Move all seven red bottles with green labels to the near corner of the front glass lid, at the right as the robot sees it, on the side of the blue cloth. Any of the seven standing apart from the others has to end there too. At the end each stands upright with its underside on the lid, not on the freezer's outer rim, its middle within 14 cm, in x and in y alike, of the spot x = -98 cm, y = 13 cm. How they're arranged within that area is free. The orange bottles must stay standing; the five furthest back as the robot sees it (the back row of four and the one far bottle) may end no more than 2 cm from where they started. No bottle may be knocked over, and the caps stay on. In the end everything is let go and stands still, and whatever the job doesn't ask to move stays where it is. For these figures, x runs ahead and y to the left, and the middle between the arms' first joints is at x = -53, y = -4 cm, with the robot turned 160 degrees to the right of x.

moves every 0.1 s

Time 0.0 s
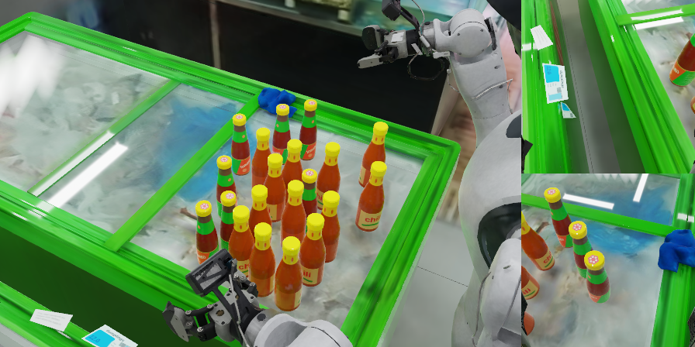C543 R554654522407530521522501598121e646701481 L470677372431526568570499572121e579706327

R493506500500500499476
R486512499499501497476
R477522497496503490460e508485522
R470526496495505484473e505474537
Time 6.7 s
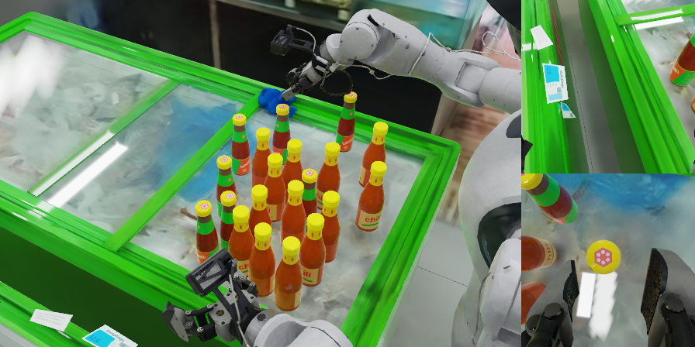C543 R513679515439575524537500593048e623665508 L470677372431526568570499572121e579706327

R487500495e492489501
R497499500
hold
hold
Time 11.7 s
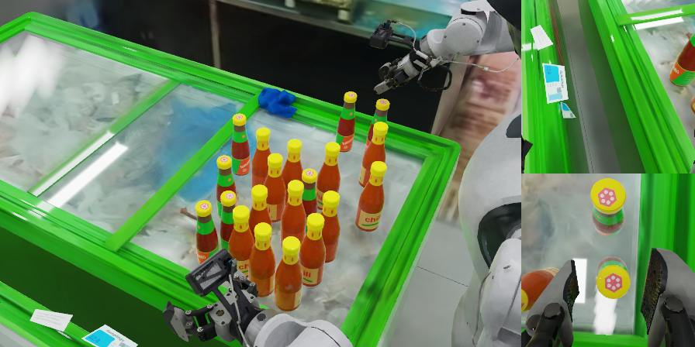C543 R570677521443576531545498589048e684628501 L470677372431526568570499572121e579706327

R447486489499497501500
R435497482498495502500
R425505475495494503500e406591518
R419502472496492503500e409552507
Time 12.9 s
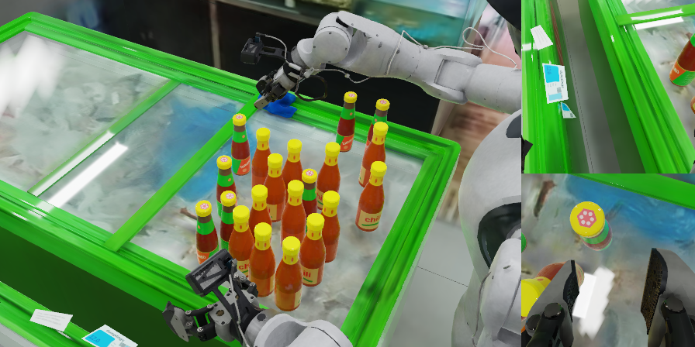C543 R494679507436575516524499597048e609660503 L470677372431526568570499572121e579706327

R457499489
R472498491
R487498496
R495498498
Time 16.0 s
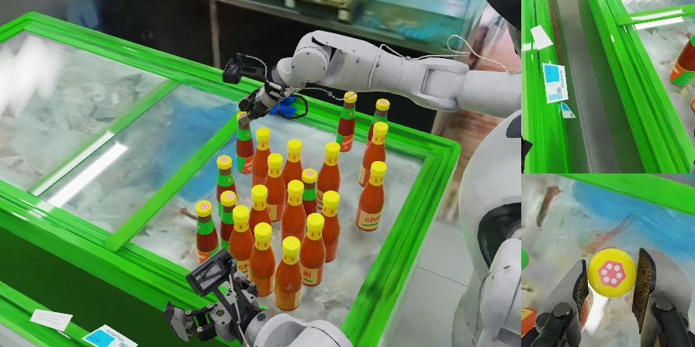C543 R488689504437576515524500597033e604662499 L470677372431526568570499572121e579706327

R544480508500505502490
R558486507501507502490
R566492507501509501490
R566495507501510501490
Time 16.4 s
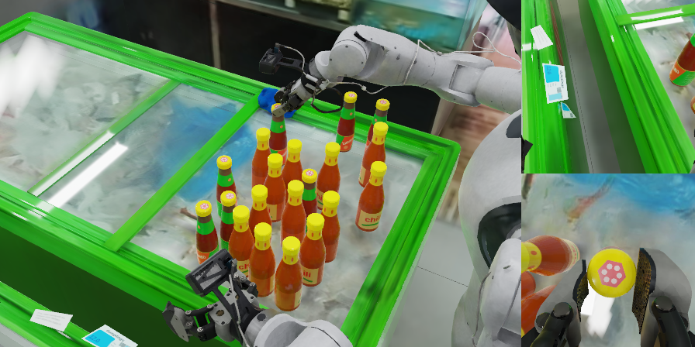C543 R511685506439576522535501594033e622664507 L470677372431526568570499572121e579706327

R565496506501509501490
R566497506501509500490e559487516
R567498506501509500490e562482512
R567499508503508501490
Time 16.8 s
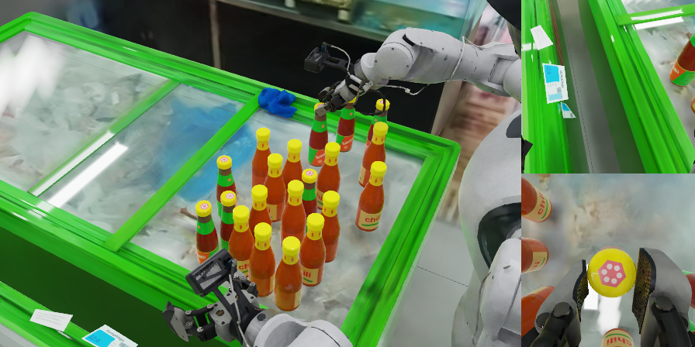C543 R537686507442576529546501589033e645660512 L470677372431526568570499572121e579706327

R561503508502506501490
R555506507502504500490
R536511507502503500490
R520515506
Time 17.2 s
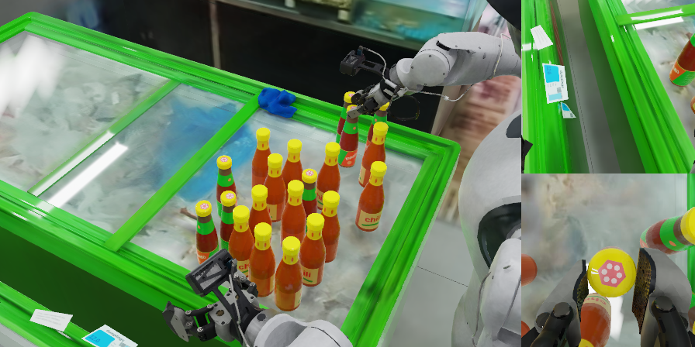C543 R555689509443576533550501586033e665653512 L470677372431526568570499572121e579706327

R508513503
R503509502
R499502501
hold
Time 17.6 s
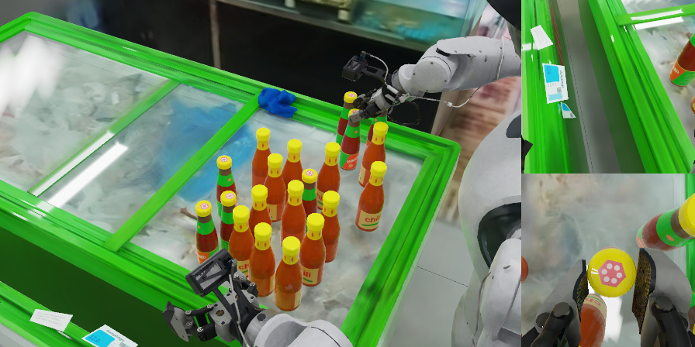C543 R556692509443575534551500586033e667652511 L470677372431526568570499572121e579706327

hold
hold
R500501500500500500516
R500501500500500500516
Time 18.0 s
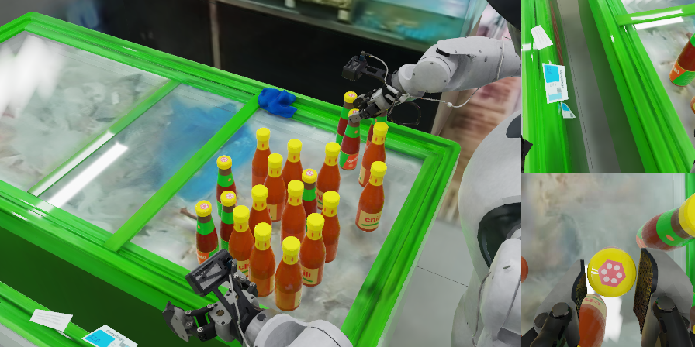C543 R556692509443575534551500586041e667652511 L470677372431526568570499572121e579706327

R500492500500500499513
R500483500
R494466500
R491454499
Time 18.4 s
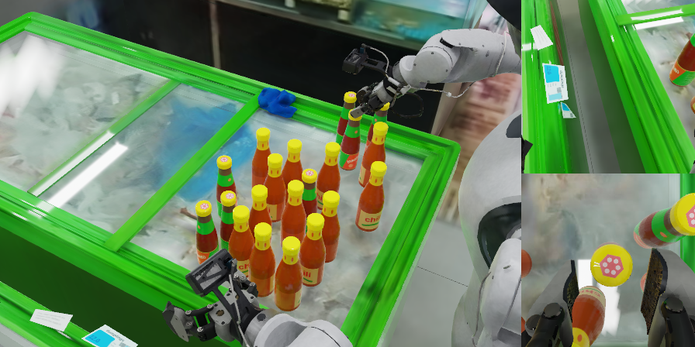C543 R557685509446577533551499586048e663653512 L470677372431526568570499572121e579706327

R477456493500500503500
R466466487500499503500
R452481473499493503500
R442489466500489503500
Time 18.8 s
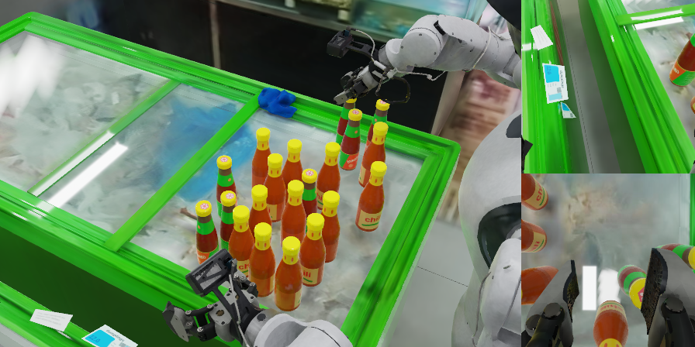C543 R543674503442575531547500588048e646656514 L470677372431526568570499572121e579706327

R439497463500486502500
R439499463500484503500e449502493
R440501464500483503500e455500491
R442502465501483503500
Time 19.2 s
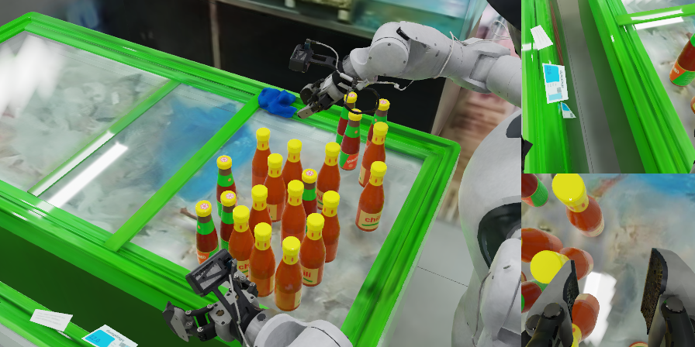C543 R519674489434573518526500597048e626658511 L470677372431526568570499572121e579706327

R441503464500484503500
R442505463500485502500
R442505463500487501500
R442505463499489501500
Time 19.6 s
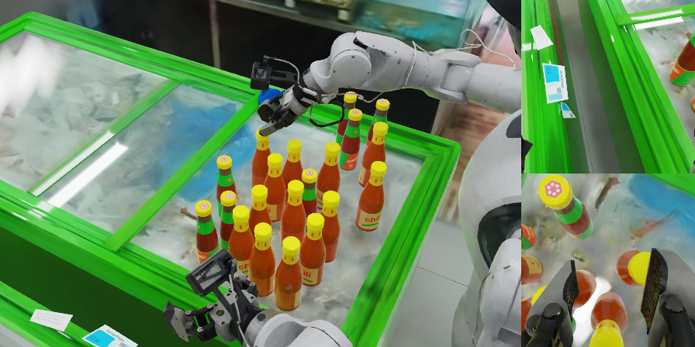C543 R495677476429571505506500600048e608660502 L470677372431526568570499572121e579706327

R445505465499493501500
R449505467500496501500
R463503474
R476501482
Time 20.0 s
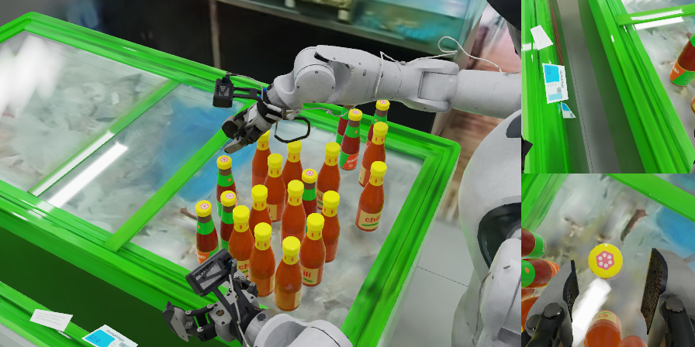C543 R478679465429570501501500600048e594659492 L470677372431526568570499572121e579706327

R488499492
R496498497
R499498500
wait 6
R500506500
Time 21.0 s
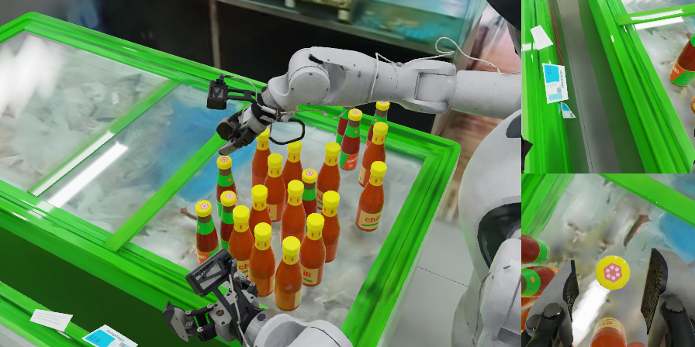C543 R476679464428570501501500600048e592658490 L470677372431526568570499572121e579706327

R501513501
R502524500
R502530501
R502529500
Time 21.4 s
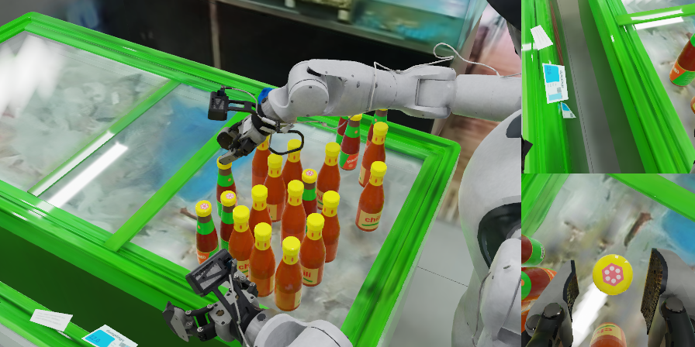C543 R476687464428569501501500600048e593662490 L470677372431526568570499572121e579706327

R502524501
R502515501
R502509501
R501503501500500499471
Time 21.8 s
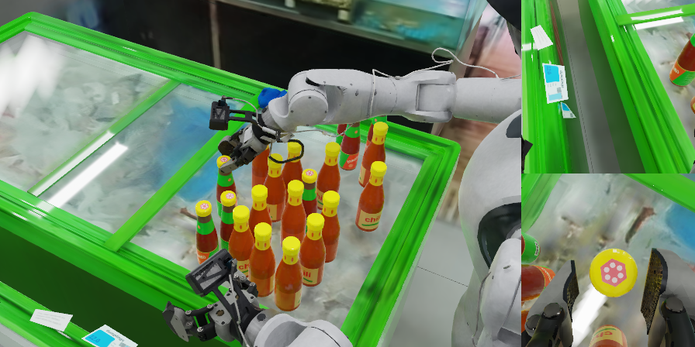C543 R476692464428570501501500600044e594664489 L470677372431526568570499572121e579706327

R500501501500500499471
R500501501500500500481
R501500500499500500487
R501500500499500500488
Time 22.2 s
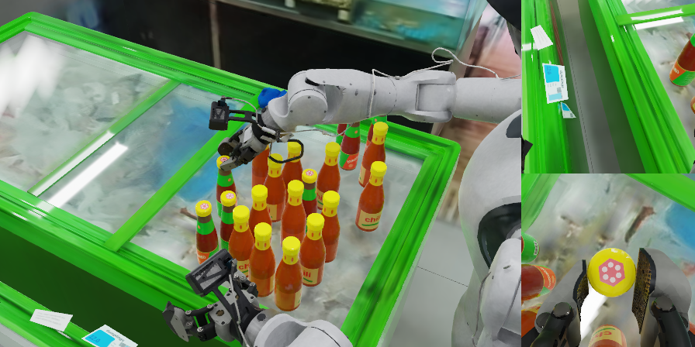C543 R476692464429570500501500600033e594664489 L470677372431526568570499572121e579706327

R501501500500500500487
hold
hold
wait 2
R500493501
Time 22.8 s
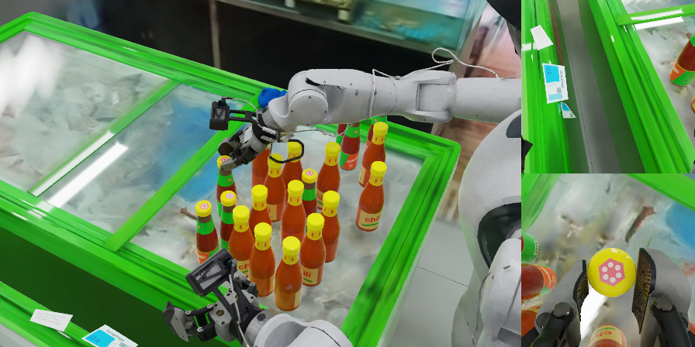C543 R476692464429570500500500600033e594664490 L470677372431526568570499572121e579706327

R500487502
R499481518
R496476534500501502490
R500476556500506502490
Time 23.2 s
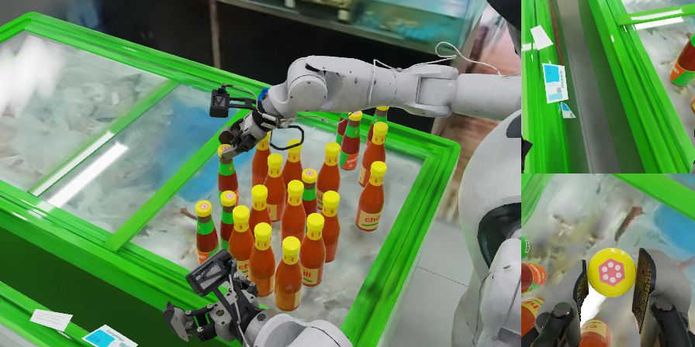C543 R477687472429571501501500600033e596661492 L470677372431526568570499572121e579706327

R505479565500509501490
R514483568500512501490
R521486566500513501490
R536490554501513501490
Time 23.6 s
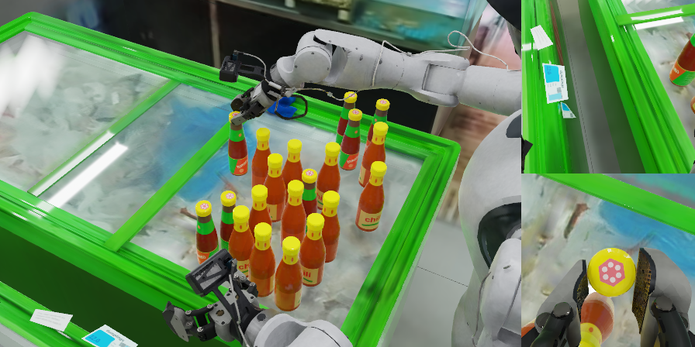C543 R484683498431571512517500598033e604660500 L470677372431526568570499572121e579706327

R547494543501514501490e540512522
R557498527501511501490e548516521
R563500517500509502490
R566503510500507501490
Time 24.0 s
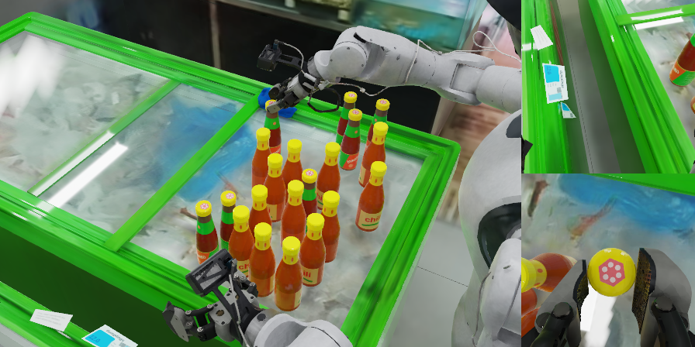C543 R507683507433571522532501595033e623664508 L470677372431526568570499572121e579706327

R568505507501506501490
R563507504501504501490
R558509503
R539512504
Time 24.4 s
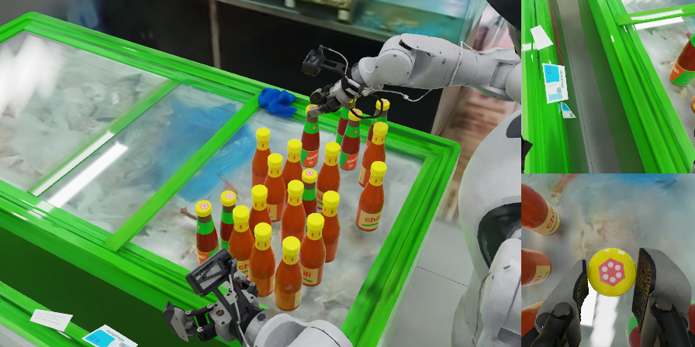C543 R531688507434571525536501593033e645664512 L470677372431526568570499572121e579706327

R523515505
R509512503
R503508502
R499502501
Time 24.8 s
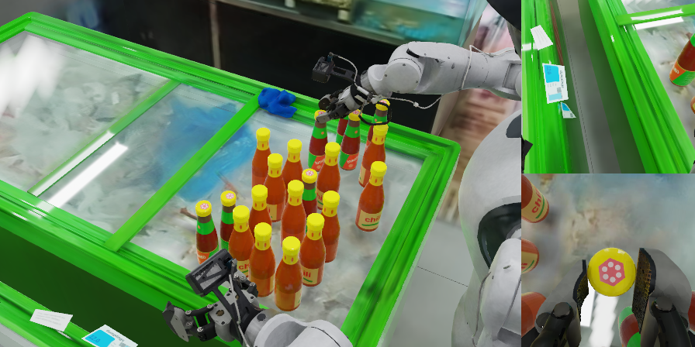C543 R535692508433570526537501593033e652664511 L470677372431526568570499572121e579706327

hold
hold
hold
R500501501500501500516 L500500508500500500486
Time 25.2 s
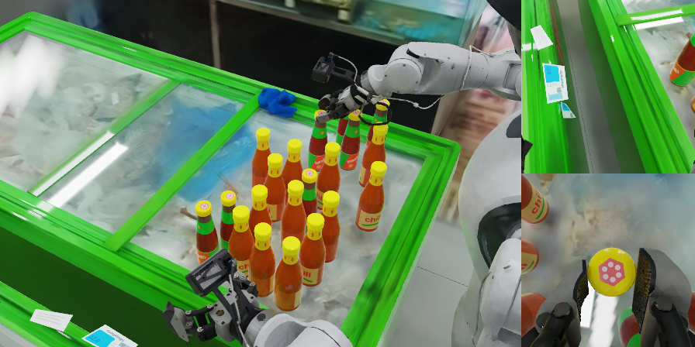C543 R535692509433570526537500593034e652664511 L470678372431526567570499572119e578706327

R500501500500501500517 L499500516499501499486
R500492500500500499513 L499499535495504496476
R500482499 L498499548491506494483
R501466497 L499497554489508492476
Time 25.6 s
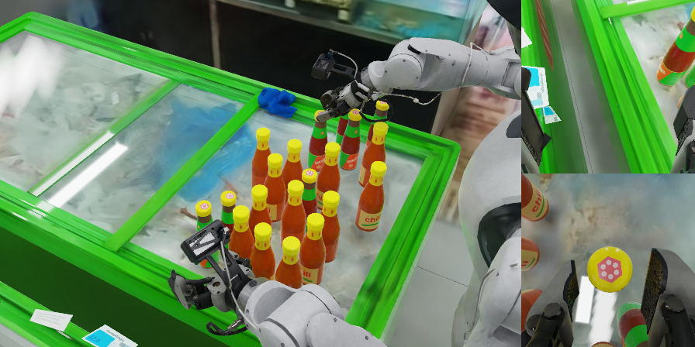C543 R536688508435571526537500593048e650663512 L470679386437538568573500568091e569704330

R503456493 L499498552486510490484
R497463479501497502500 L498496548485510490476e437475497
R490475466501493503500 L498495546486510490484e437468496
R487489452500484501500 L498499547484511490476
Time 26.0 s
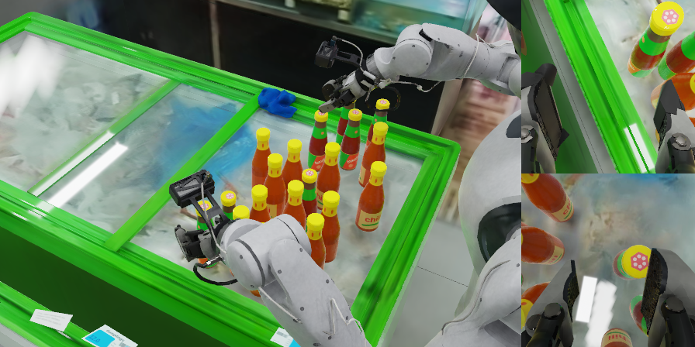C543 R534677498432570521530500595048e645661513 L470679405454560565582500558063e546694331

R485493448500479501500 L497498551484510490484
R486497450500478501500 L496498551487508492491e445447506
R487499451500477501500 L495499550489506495500e460455522
R488501452499477500500 L497499540495503498500
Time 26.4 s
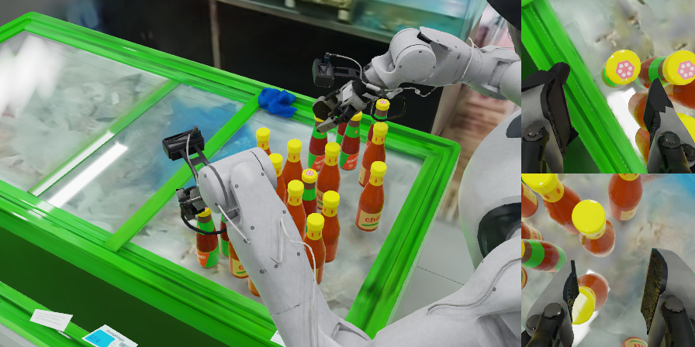C543 R529677478429570498497500600048e638663512 L469679425468575558587499549050e527677335

R488502452499478500500 L499497528
R487502448500481500500e473502495 L499500512e491487499
R487502443500484500500e468501493 L500500504e491485489
R490501454500491501500 L497501497
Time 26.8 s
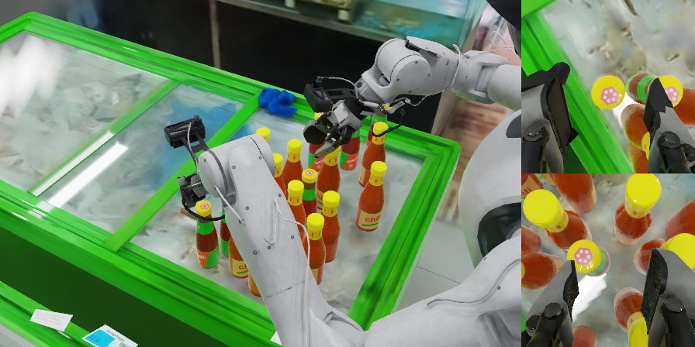C543 R525678458432571481473500596048e629665510 L468678430468575558587499549050e524672336

R493500468500497501500
R497499484 Le495492494
R499498493 Le496492494
R499498500
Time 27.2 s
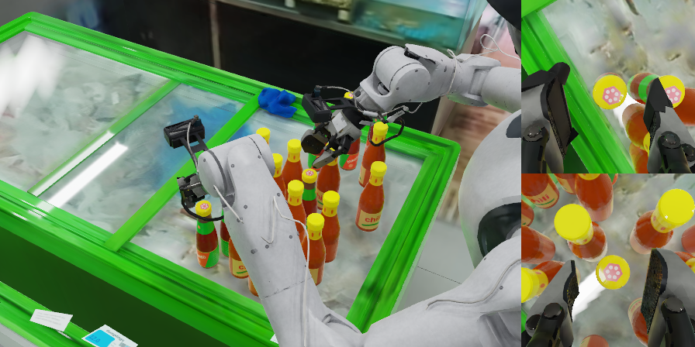C543 R523679452432570480472500596048e624666508 L468678430468575558587499549050e523670335

hold
hold
hold
hold
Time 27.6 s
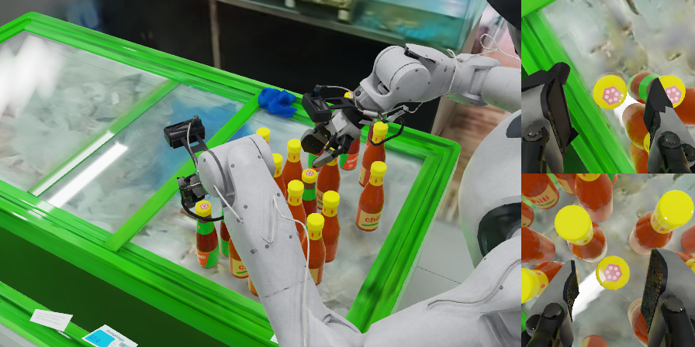C543 R523678452432570480472500596048e624665508 L468679430468575558587499549050e523670334

hold
hold
R500507500
R501514501
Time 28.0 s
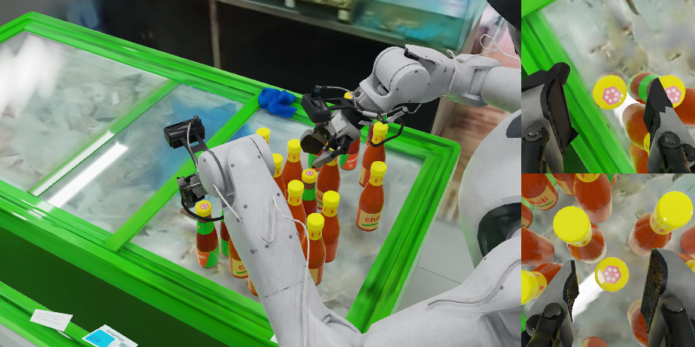C543 R523679452431570480472500596048e625666508 L468679430468575558587499549050e523670334

R502525501
R502531501
R503529500
R503525499
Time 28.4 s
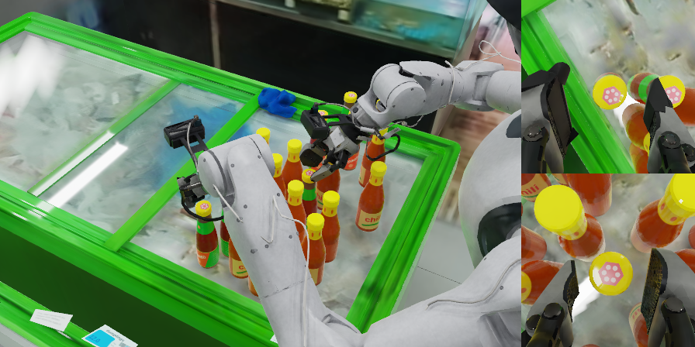C543 R523689452431570480472500596048e628669507 L468678430468575558587499549050e523670334

R501515500
R501509500
R500503501500500500472
R501501500500500500472
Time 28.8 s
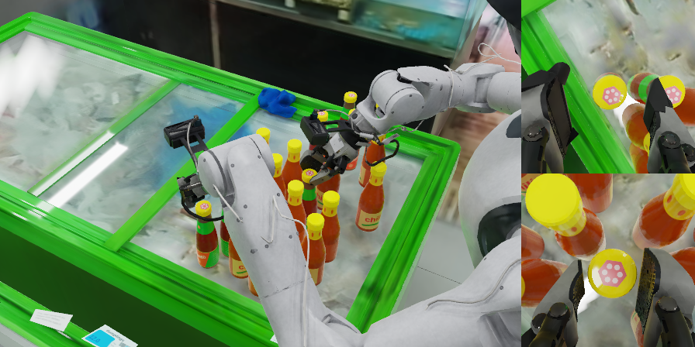C543 R523692452432570480472500596036e629670507 L468678430468575558587499549050e523670334

R501500501500500500481
R501500501500500500487
R501501500500500500487
R500501500500500500487
hold
R501492500 L501507500
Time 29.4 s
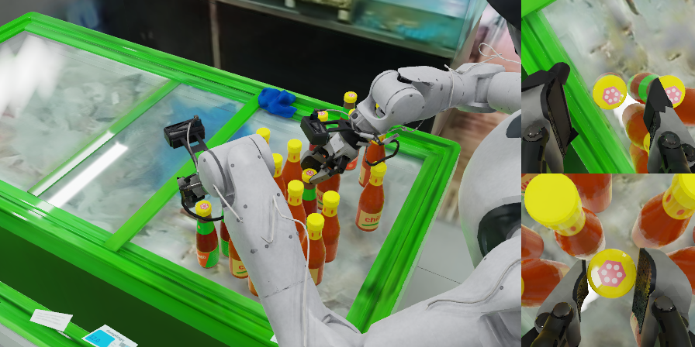C543 R523692452432570480472500596034e629670507 L468679430468575558587499549050e523670334

R501485501 L501514499
R505470503 L501525499e501500488
R507457505 L501530499e502500486
R512442504500500503490 L501529497
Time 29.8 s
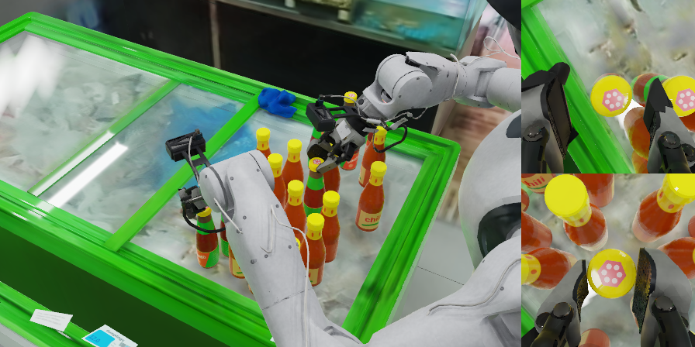C543 R528682453434572479472501596034e628666509 L468687430468574559587499549050e524671330

R515434502500501503490 L502525499
R517427500501502504490 L501515499
R518426498501502504490 L501509499
R523429502501502504490e500456510 L500503500499500500470e496492496
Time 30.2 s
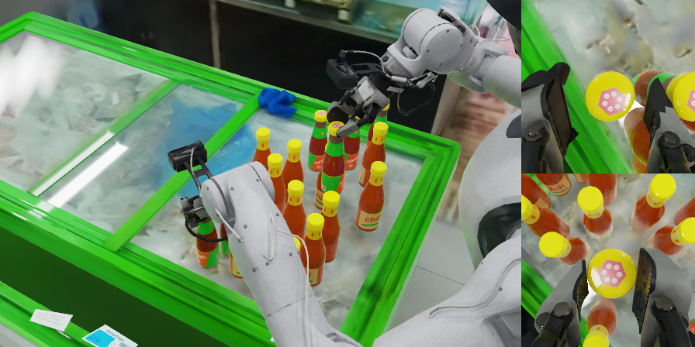C543 R536657453434572480474502596034e627655512 L469693430468575558587499549045e525673329

R528433508501502504490e512455511 L500501500499500499470e495490495
R538449525502504504490 L499499499499500500481
R545461533501505504490 L499499499500500501486
R552480538501505502490 L499499500500500501486
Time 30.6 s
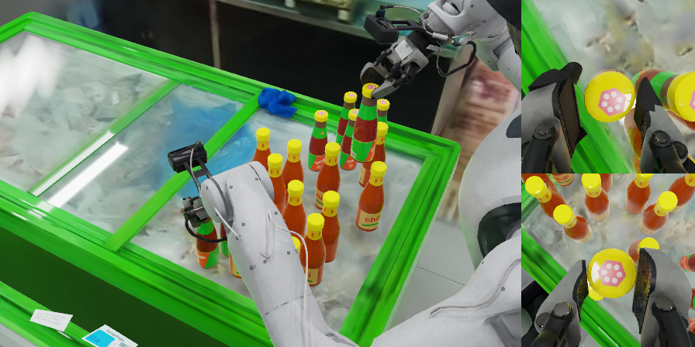C543 R553641461432571482476501597034e642644514 L468693430468575558587499549036e524671328

R555490539501505502490 L500499500500500500486
R557502540501506502490e620483476
R556509541501507502490e644459440 Le496492495
R552521548501508500490 Le496491495
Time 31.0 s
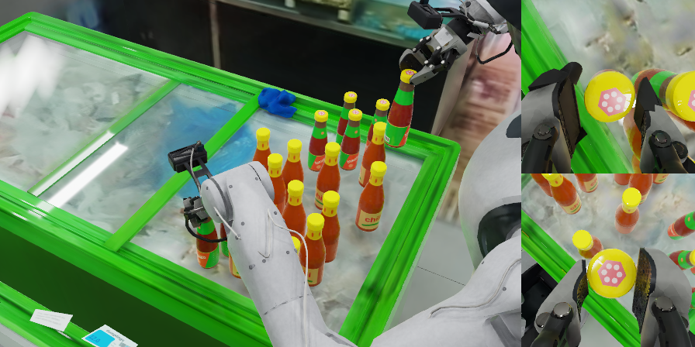C543 R574642473430570484477500597034e681637504 L468693430469576558587499549036e523670327

R551531552501509499490e603467406
R539544554499509499490e567482422
R524550552499508500490
R513555540498504500490
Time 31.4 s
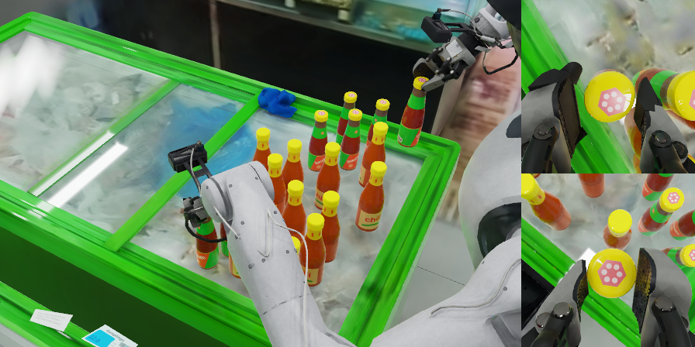C543 R586660492430571490484498599034e706629480 L468693430468576557587499549036e523669327

R509557534498503500490
R507559526
R506560521 Le497493496
R504549511 Le497493496
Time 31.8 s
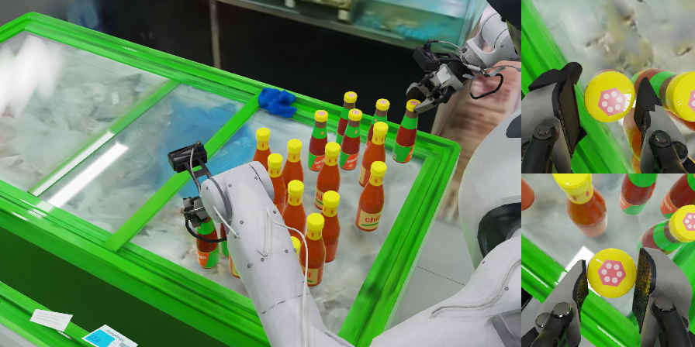C543 R589684503430571491486499599034e706629479 L468693430469576558587499549036e522668326

R502537504
R498521499
R498513500
R497504500
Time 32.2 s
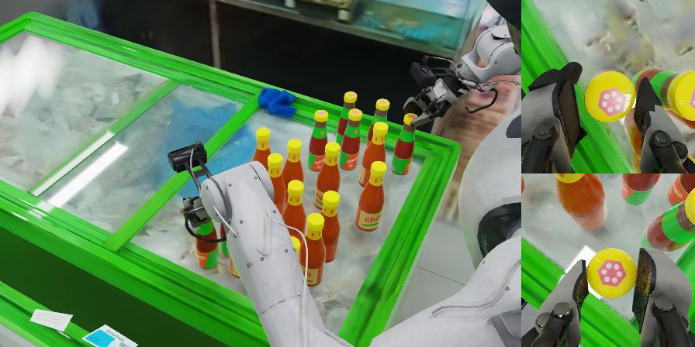C543 R590692504430570490486500599034e705630481 L468693430468576557587499549036e522667326

hold
hold
hold
hold
